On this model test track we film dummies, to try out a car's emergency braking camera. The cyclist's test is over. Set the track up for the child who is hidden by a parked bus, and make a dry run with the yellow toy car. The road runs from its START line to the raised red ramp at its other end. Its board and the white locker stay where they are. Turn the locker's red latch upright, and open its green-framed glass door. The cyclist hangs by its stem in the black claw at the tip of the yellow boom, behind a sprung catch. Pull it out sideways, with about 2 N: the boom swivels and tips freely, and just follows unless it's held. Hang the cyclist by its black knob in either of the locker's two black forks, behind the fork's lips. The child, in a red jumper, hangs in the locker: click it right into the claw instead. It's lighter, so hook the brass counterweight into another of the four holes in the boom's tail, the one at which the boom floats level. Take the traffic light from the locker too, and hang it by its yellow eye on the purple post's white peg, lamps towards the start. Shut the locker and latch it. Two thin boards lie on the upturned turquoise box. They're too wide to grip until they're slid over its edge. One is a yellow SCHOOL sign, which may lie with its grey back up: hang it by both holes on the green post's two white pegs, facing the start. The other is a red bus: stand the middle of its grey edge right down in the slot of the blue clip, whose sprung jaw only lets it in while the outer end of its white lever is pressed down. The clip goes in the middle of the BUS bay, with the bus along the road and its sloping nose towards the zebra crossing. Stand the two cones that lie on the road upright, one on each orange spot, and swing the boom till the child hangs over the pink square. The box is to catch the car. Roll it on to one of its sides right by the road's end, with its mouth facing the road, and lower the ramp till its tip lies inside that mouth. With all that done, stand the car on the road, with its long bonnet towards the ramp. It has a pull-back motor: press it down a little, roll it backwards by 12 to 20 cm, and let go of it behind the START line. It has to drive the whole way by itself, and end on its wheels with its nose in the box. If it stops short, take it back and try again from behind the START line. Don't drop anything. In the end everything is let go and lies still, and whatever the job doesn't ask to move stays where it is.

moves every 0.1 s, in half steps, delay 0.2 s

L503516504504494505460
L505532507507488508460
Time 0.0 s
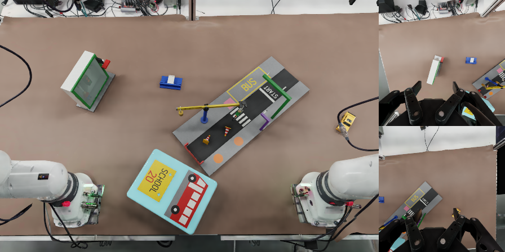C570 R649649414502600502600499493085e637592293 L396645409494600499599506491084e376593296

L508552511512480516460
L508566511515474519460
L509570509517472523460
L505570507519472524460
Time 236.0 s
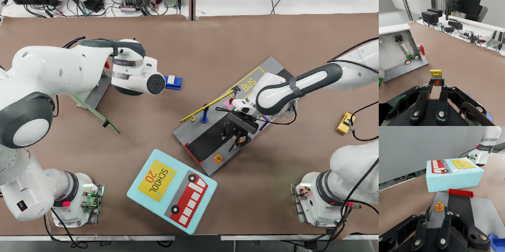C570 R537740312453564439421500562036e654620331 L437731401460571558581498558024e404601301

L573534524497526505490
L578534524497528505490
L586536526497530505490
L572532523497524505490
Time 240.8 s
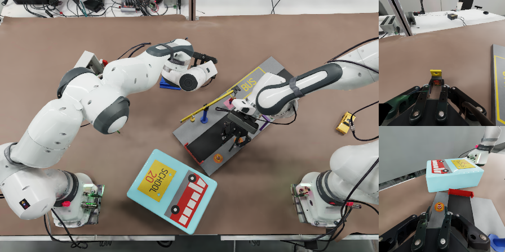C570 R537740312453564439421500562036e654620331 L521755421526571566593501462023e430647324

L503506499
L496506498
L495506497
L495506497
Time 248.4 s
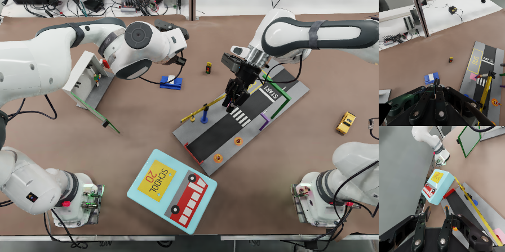C570 R533693339458567439483561578042e646600309 L483692389520588543590501456000e388593289

R488478539496518473500 L430494441482506508500
R488478543496520470500 L424494438482508508500
R492480536498516474500 L442494452485506506500
R492482539497518471500 L437492448483508507500
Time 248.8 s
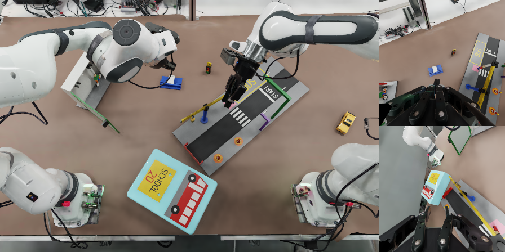C570 R531692343459568439497565576042e642600310 L473692383516592537589503455000e383591283

R494486545498520467500 L436492442481508506500
R496488550497522464500 L429494434478508506500
R496486550499522465500 L425492429478508506500
R494484553497524464500 L423490424478510506500
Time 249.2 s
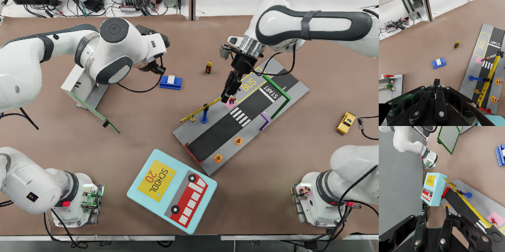C570 R530692348460570441513568572042e639600312 L462692377512595530588504454000e378589277

R494482556496526461500 L424488422477510505500
R494482545497520471500 L449488436480510503500
R492484544496520473500 L450488437481510501500
R492486544497520471500 L449490436480510503500
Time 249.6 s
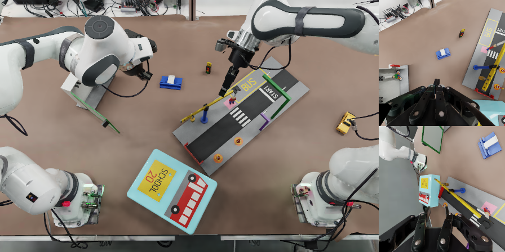C570 R529692355464574444532567568042e636601314 L449692370507597522588505452000e372589271

R491488550495524468500 L441492429477510504500
R486486554495526468500 L435490426476510503500
R486486551496526470500 L435488423477510501500
R485488549496524473500 L433488422477512501500
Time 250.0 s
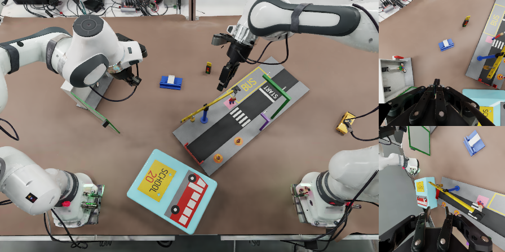C570 R529692360468578447548562562042e633603315 L439693363501599514586506450000e367589266

R488490539495518479500 L449488431480510498500
R488490543496520477500 L450492429480510498500
R488490551496524473500 L448496428478510499500
R489490546497522476500 L461496438480510498500
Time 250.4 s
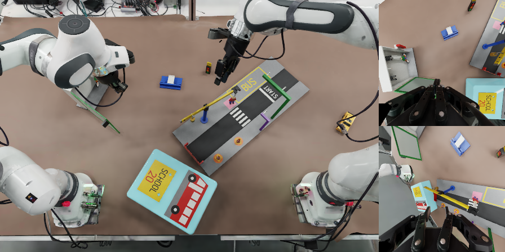C570 R528692365470581449561557555042e630605318 L427693355497600506585506448000e362590260

R486490547498522474500 L457502440480510498500
R486490547498524474500 L454508438482512499500
R488490539500518479500 L466506450485510499500
R487490541500520479500 L460514448487510500500
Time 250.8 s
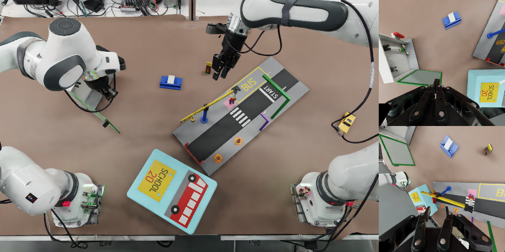C570 R527692371474583452573550546042e628607321 L418695348494600498584504447000e358591257

R489492546502522476500 L453520447486512501500
R490492543501520478500 L457516454488512500500
R487490545502522476500 L451524455487510502500
R488492548502524476500 L447530455487510502500
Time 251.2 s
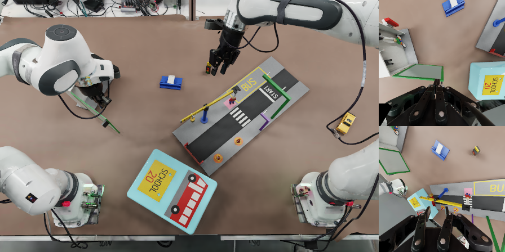C570 R526692376476586454582543538042e625609323 L411700342491599491583502445000e356592255

R489492542503522479500 L457522463490510501500
R488492543504522480500 L457522465490510501500
R490492544505524478500 L458520468490510501500
R488498551506528476500 L469510477493508501500
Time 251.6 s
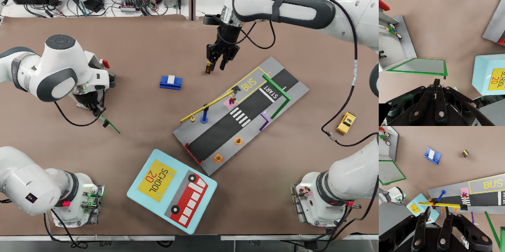C570 R525692381479588457589536530042e622612325 L404706337488598486583502444000e354593254

R487502557507530474500 L481500485495508497500
R485512560508532473500 L490488493497506496500
R484522562508534473500 L496484498500506496500
R483536561509534475500 L498482499500506496500
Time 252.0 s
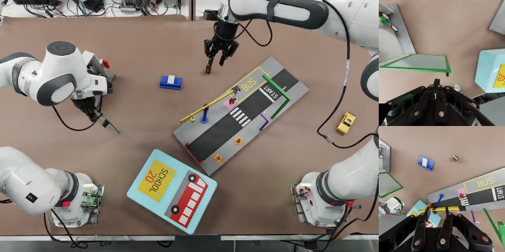C570 R525693388483591463595525518042e618614327 L401710334486598483582502443000e354593254

R483546561511534476500 L498482499500506496500
R481558565512534477500 L497484496500506496500
R479566568514536478500 L497488496
R480546553513526484500 L500494496
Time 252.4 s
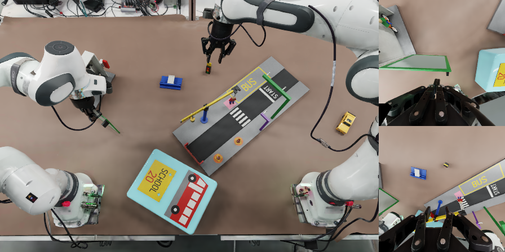C570 R524701395487594469599514503042e614619330 L400708334487598484581501441000e353593253

R480548553513526484500 L502498496
R483550557515528485500 L504504497
R485544553515526485500 L504504497
R483554557517528486500 L505504498
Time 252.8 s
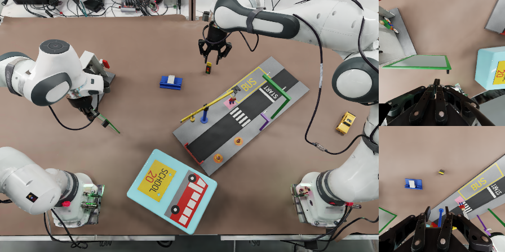C570 R522711401490596474599508490042e610624332 L400707334488598484580500440000e352594251

R482560558518530484500 L504502500
R482548549517526486500 L506502501
R481546547516524488500 L506502501
R482540545515522490500 L506502501
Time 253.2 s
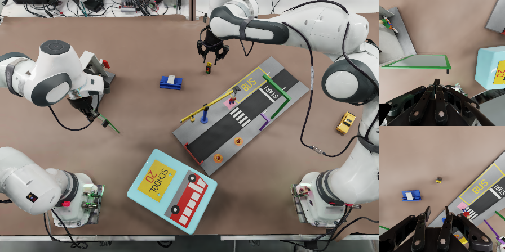C570 R522720407493598481597503478042e606629334 L400707333488598484580500440000e352594251

R485534544515520490500 L504502500
R486530542514518492500 L504502500
R486518534513512493500 L504502500
R486512531511510492500 L504502502
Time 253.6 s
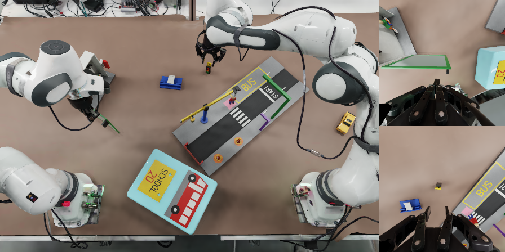C570 R521728412494599486595501470042e604633335 L400707333488598484580500440000e352594251

R487508527511510492500 L504502502
R487506527511510492500 L503502504
R487506527511510492500 L503502504
R487508527511510492500 L501502503
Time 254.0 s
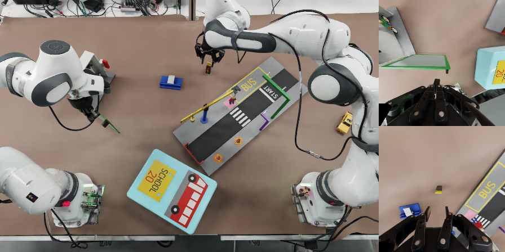C570 R520731414495599488594501466042e603635336 L400707333488598484580500440000e352594251

R487508527511510492500 L501502503
R488506526510510494500 L503502504
R488500523510508494500 L503500504
R489496519508506493500 L503500504
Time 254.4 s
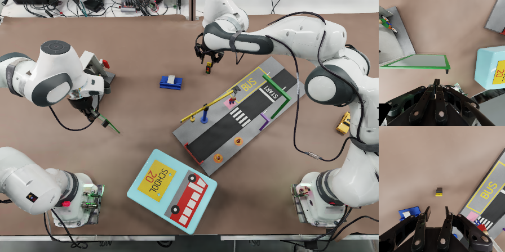C570 R520734415495599489593500463042e602636336 L400707333488598484580500440000e352594251

R490492518507504495500 L503498504
R489490517507504495500 L503498504
R490490515507504495500 L501498503
R490490515507504495500
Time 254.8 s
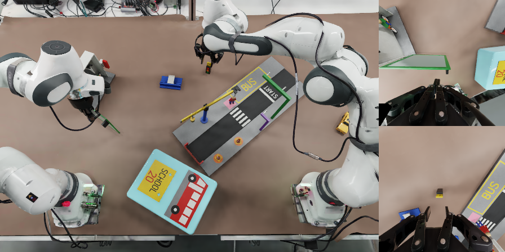C570 R520734416495599490593501462042e601637336 L400708333488598484580500440000e352594251

R492492511506502494500
R494496506
hold
hold
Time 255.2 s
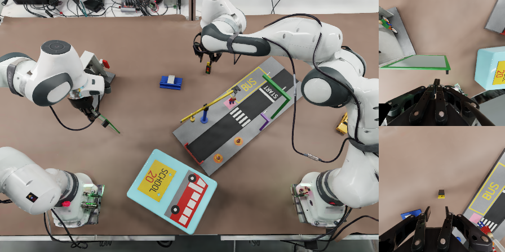C570 R518733417497600493592500461042e600638336 L400707334488598484580500440000e352594251

R506500501
R504500500
R504498497
hold
